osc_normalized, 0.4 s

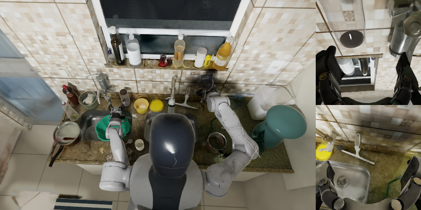R 557 -235 335, 81 13 -57, 16 -99 1, 121. L 546 350 188, 99 4 11, -4 100 2, 95. Camera -142 26 1286, 51 3 -86, 4 -100 0

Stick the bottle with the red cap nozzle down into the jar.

[0.000, 0.000, 0.000, 0.000, 0.000, 0.000, -1.00, -0.114, 0.329, 0.085, -0.002, 0.106, 0.210, -0.58]
